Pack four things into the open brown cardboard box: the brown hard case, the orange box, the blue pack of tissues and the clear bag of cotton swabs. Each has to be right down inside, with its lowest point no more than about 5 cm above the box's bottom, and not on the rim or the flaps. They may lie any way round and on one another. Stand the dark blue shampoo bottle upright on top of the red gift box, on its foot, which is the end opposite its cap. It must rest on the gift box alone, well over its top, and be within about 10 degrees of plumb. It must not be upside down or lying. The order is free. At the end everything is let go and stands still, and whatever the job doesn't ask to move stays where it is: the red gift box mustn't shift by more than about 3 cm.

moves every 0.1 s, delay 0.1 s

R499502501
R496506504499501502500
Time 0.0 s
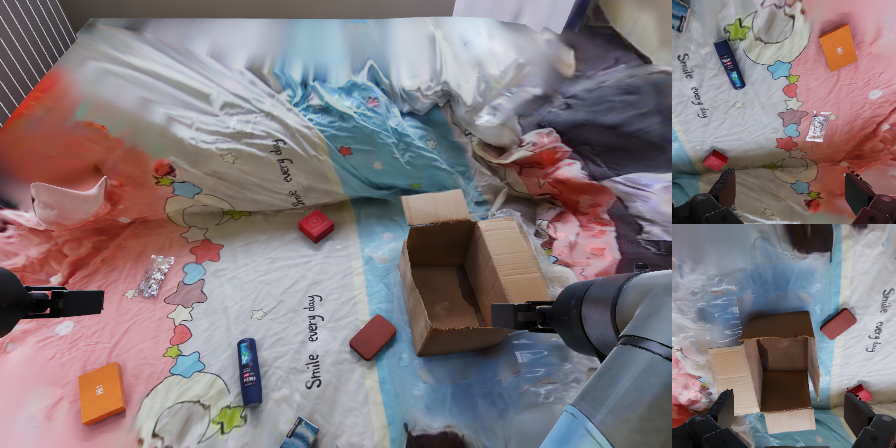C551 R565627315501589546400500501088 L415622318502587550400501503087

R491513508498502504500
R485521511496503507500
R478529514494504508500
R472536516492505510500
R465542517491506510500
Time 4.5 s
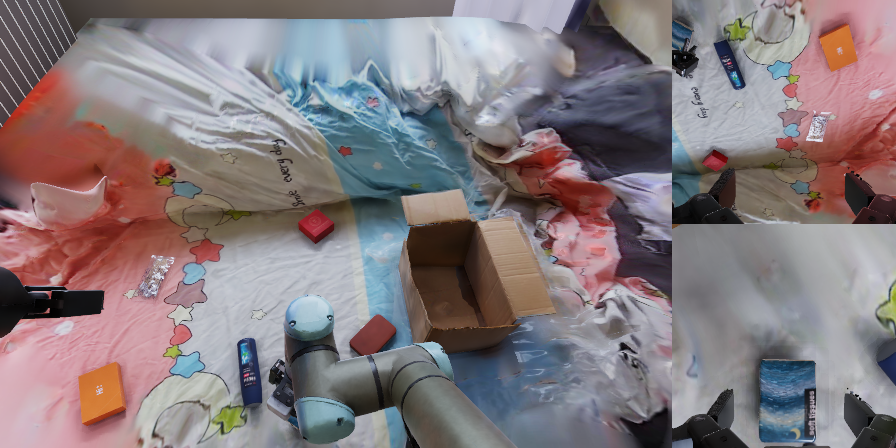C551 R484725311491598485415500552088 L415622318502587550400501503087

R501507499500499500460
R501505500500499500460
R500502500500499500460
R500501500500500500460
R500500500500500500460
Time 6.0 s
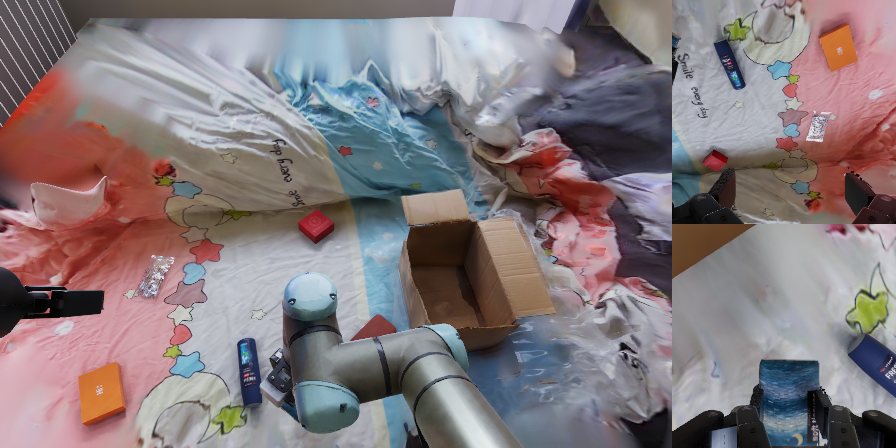C551 R485701311489598486424500565042 L415622318502587550400501503087

R499431500501523500490
R499456500501515500490
R500480500500507500490
hold
hold
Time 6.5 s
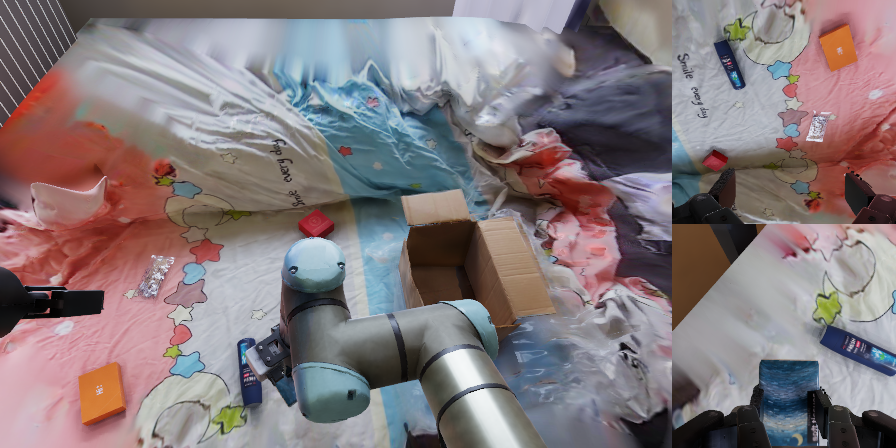C551 R485684311486598489439500579042 L415622318502587550400501503087

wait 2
R502499506501502500490
R510498523501510500490
R522495547501520499490
R538494570500531499490
R553493585500539499490
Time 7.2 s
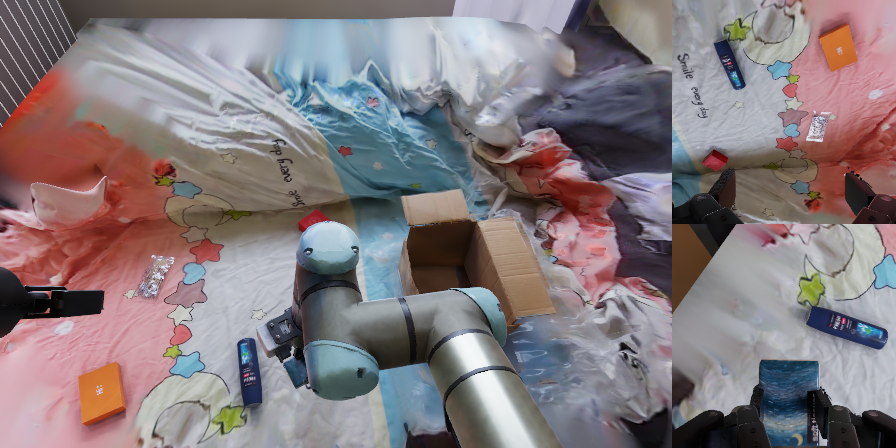C551 R491682325485599493457500590042 L415622318502587550400501503087

R570495594500545499490
R584497597500548500490
R596500593500548500490
R603502584501547501490
R602503570501544500490
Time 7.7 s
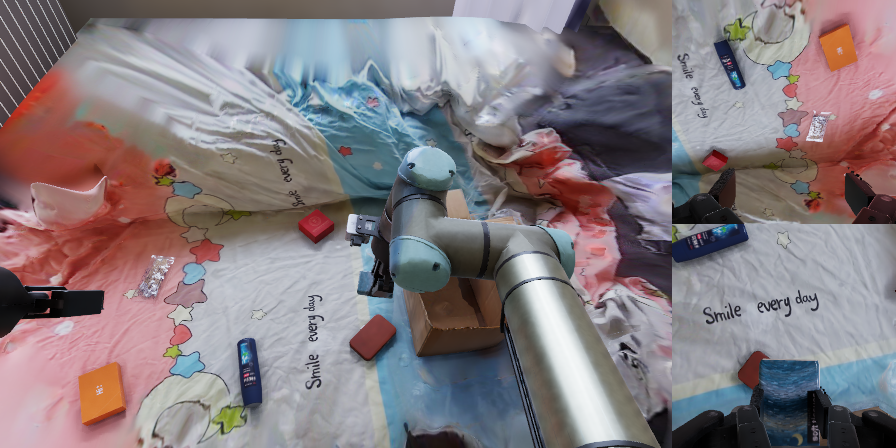C551 R530681365484599504527500596042 L415622318502587550400501503087

R593504555501538501490
R575504539500529501490
R549503523500518501490
R522502510500508500490
R505501503
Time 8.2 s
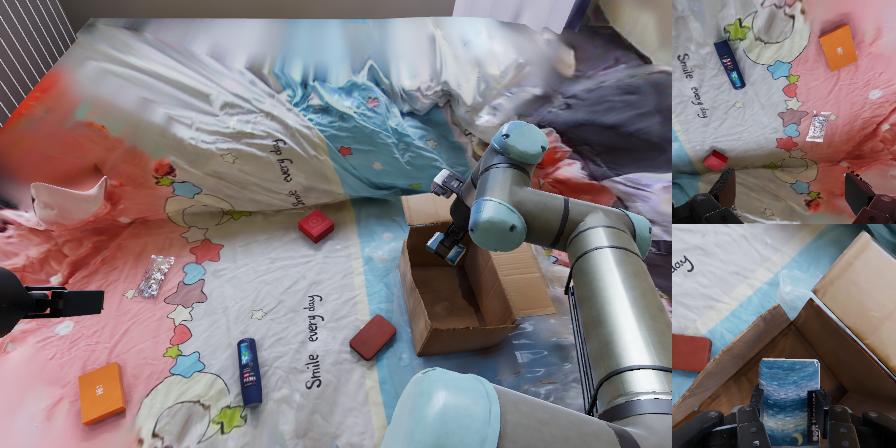C551 R560682381486598511564500577042 L415622318502587550400501503087

hold
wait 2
R501513502
R503545508
R504584511
R503608508
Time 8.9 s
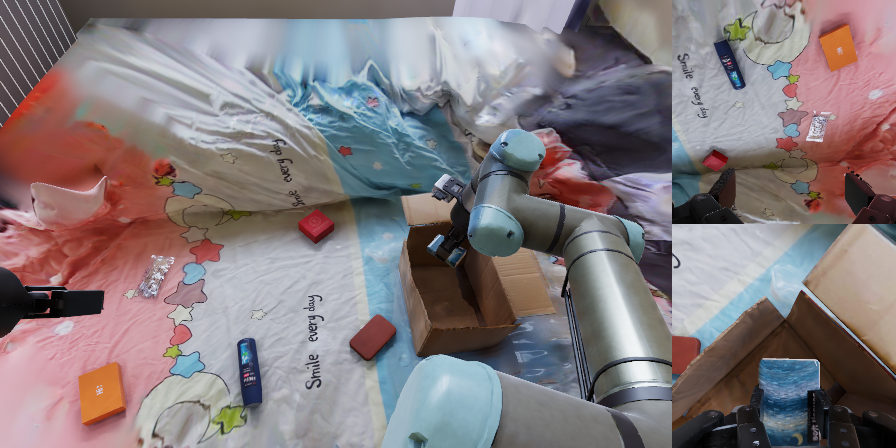C551 R561696384487598511564500577042 L415622318502587550400501503087

R500605501
R499575496
R499537497
R500509498
hold
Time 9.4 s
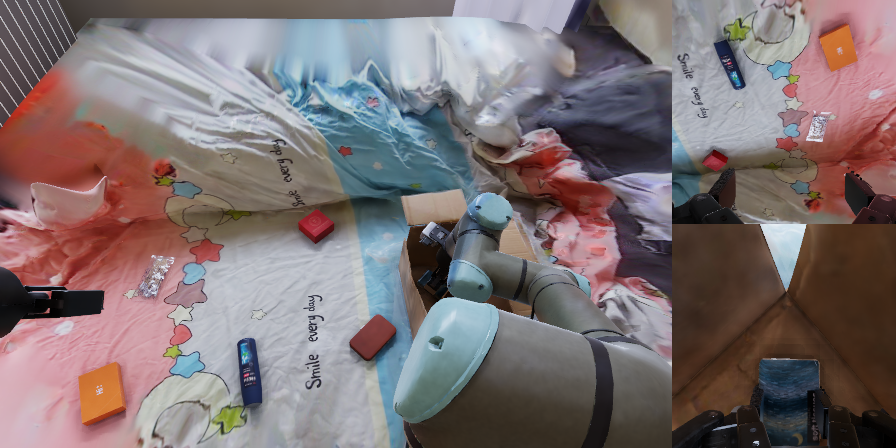C551 R561725384487598511564500577042 L415622318502587550400501503087

hold
hold
R500500500500500500523
R500500500500500500523
R500499500500500500523
R500499500500500500516
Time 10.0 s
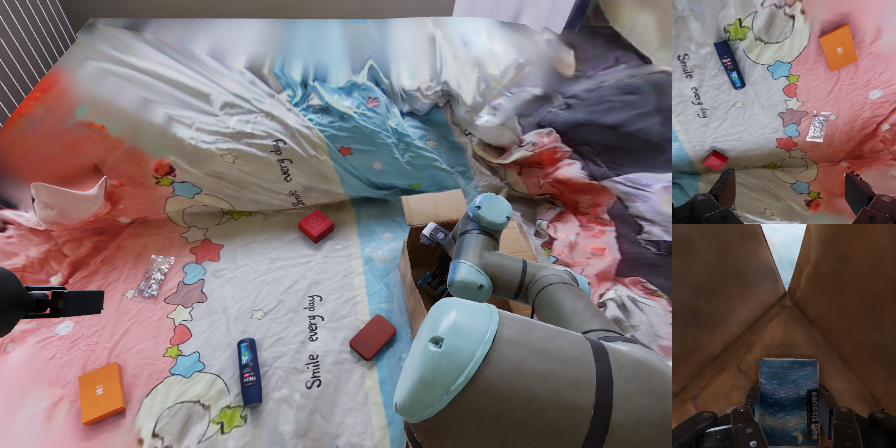C551 R561725384487598511564500577061 L415622318502587550400501503087

R500482500
R500465500
R500443501
R500436500
R500429501
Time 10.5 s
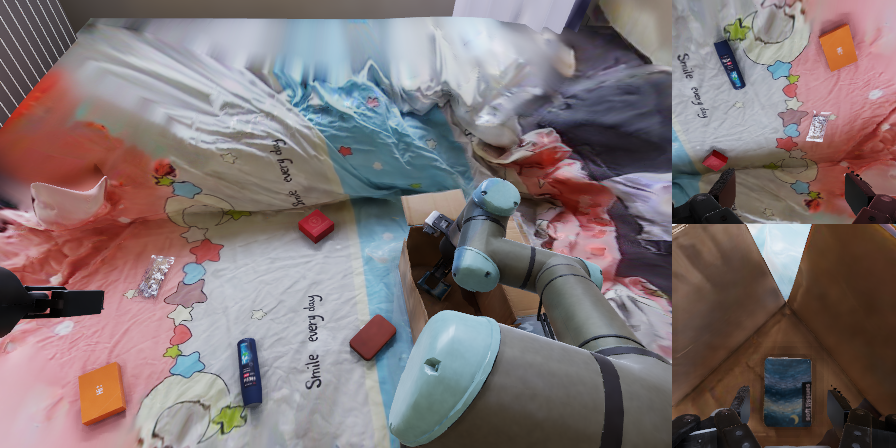C551 R561709384487598511564500577065 L415622318502587550400501503087

R500430500
R495430496500496500523
R489432490500491500523
R479436482500483500521
R473440478500479500508
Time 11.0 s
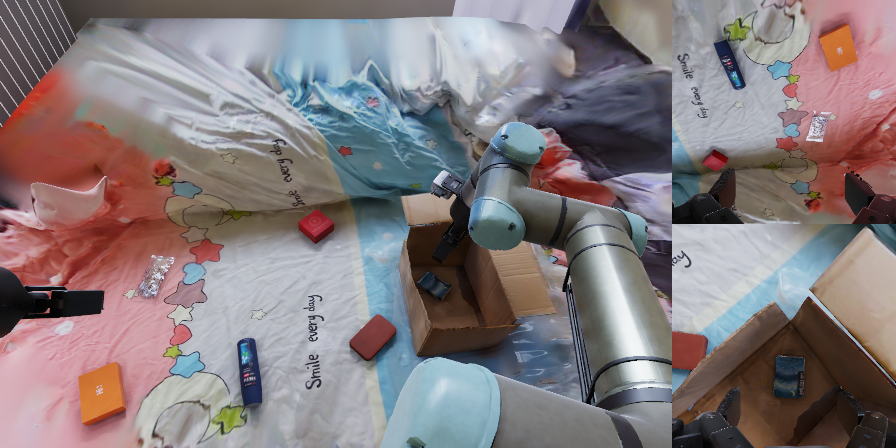C551 R557679381486599509556500583088 L415622318502587550400501503087

R467444473500477500500
R465446471501477500500
R464448469501477500500
R464448469501476500500
R464448470500477500500
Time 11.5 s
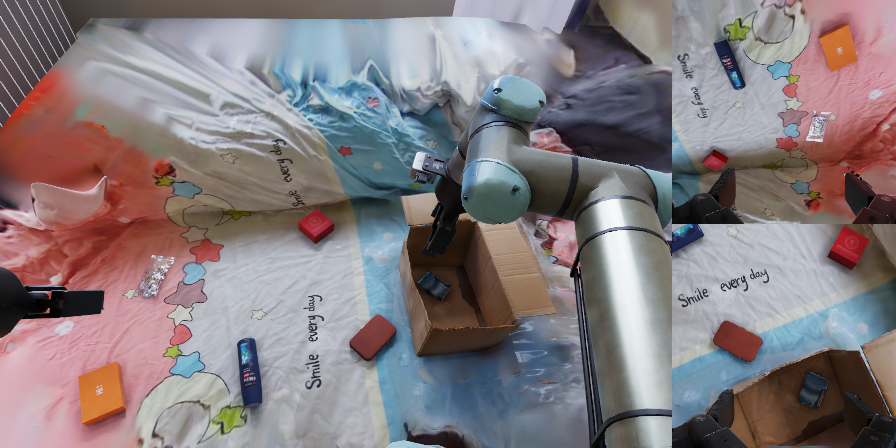C551 R542655368483599504523500597087 L415622318502587550400501503087

R464449469500477500500
R477467480500485500500
R490485491500493500500
hold
hold
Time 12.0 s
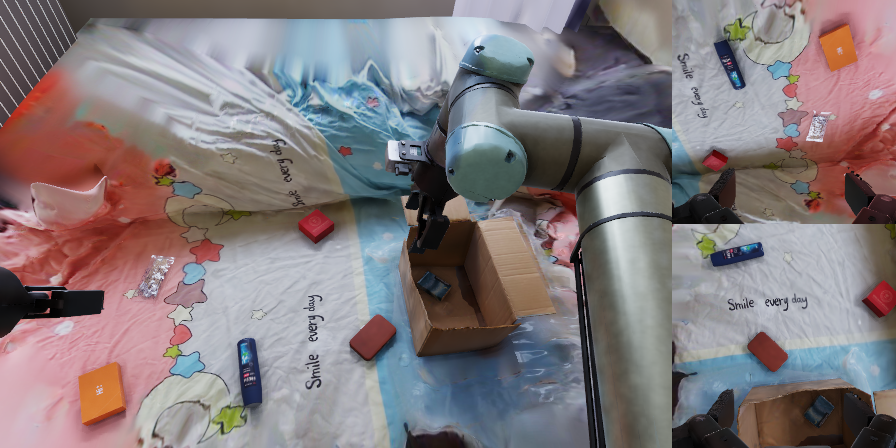C551 R533642360483598500503500600087 L415622318502587550400501503087

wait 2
R500505501500498500500
R498519502500493500500
R495540504501486500500
R491561503500479499500
R488576500500473499500
R486585495500469499500
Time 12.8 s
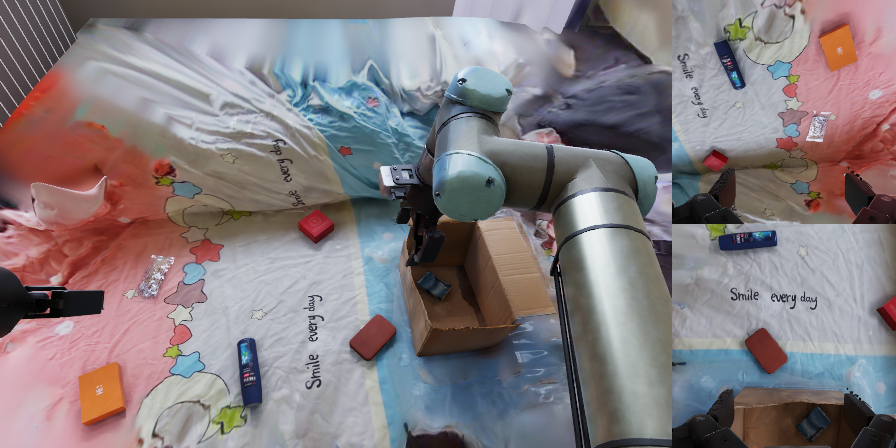C551 R531660361484599496480500598087 L415622318502587550400501503087

R484589489500468500500
R484586483500468500500
R484580478499470501500
R487568477499474501500
R489552479499480501500
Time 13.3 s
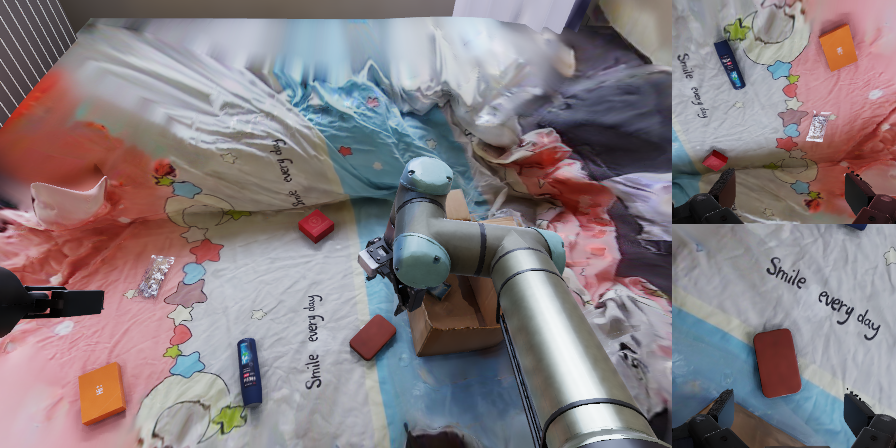C551 R524697354487598489437500578087 L415622318502587550400501503087

R493533486500487500500
R496514493500494500500
R499504498
hold
hold
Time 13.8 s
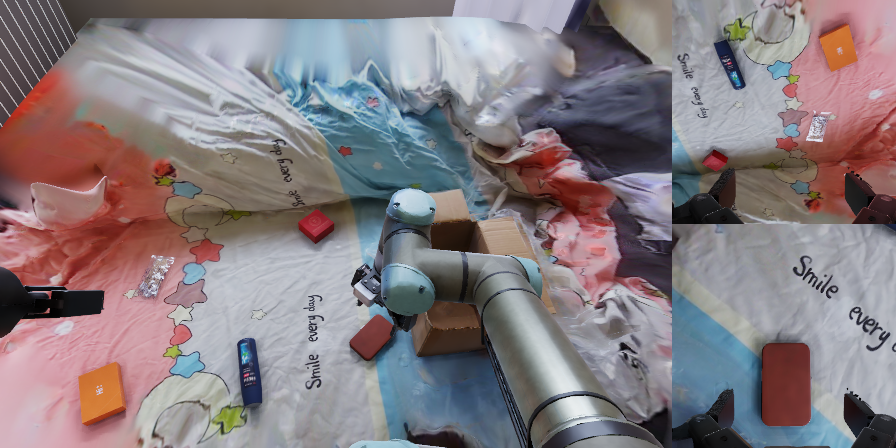C551 R522705351488598487429500571087 L415622318502587550400501503087

hold
R499506500
R499512500
R499517500
R499516499
R499516500
R499516500
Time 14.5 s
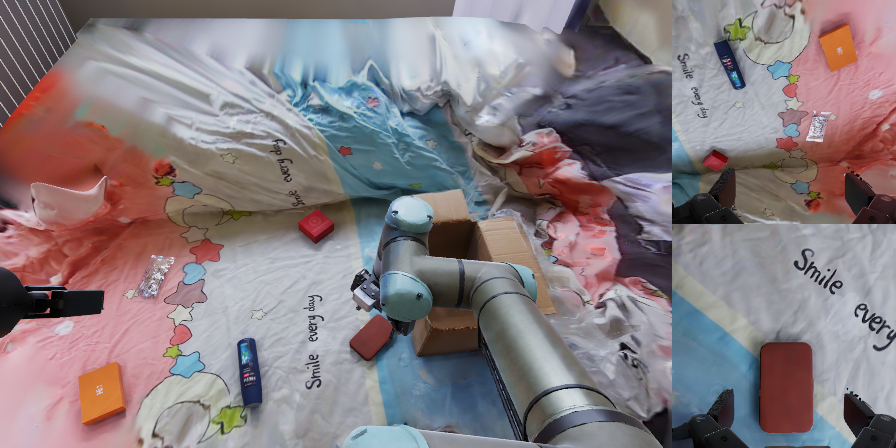C551 R522711351488598487429500571087 L415622318502587550400501503087

R499517500
R499517499
R499517499
R500517500
R500517500
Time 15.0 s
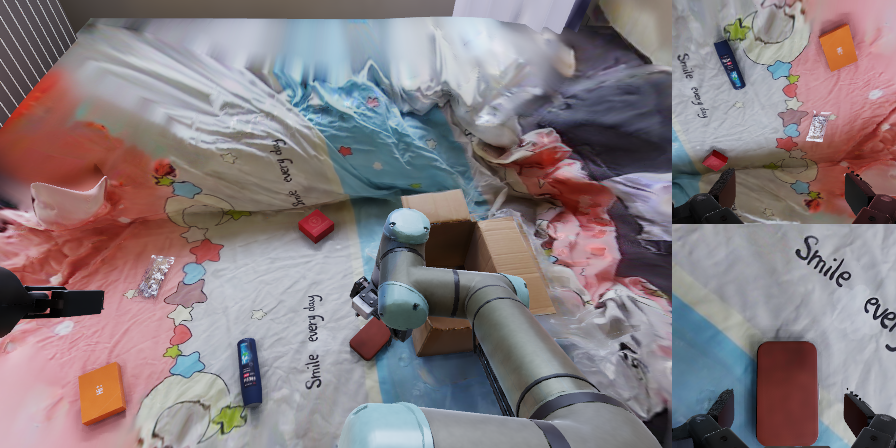C551 R522719351488598487429500571087 L415622318502587550400501503087

R500517500
R499517499
R499517500
R500514500
R500511500
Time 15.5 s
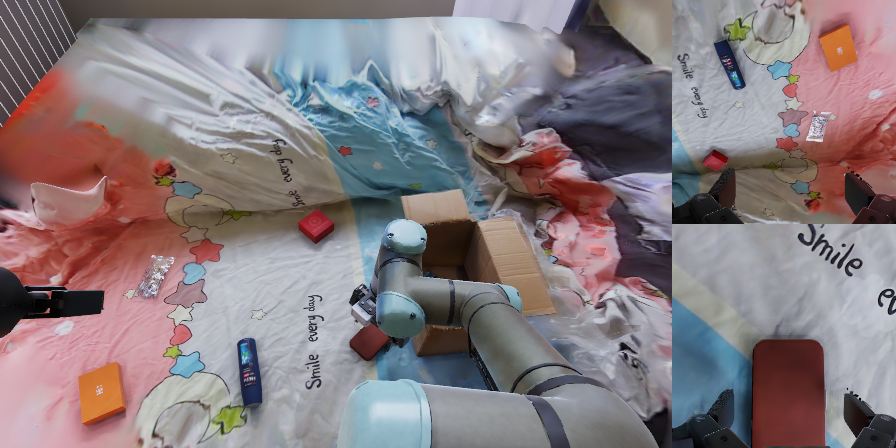C551 R522726351488598487429500571087 L415622318502587550400501503087

R500506499500499500460
R500505499500499500460
R500502500500499500460
R500502500500500500460
R500501500500500500460
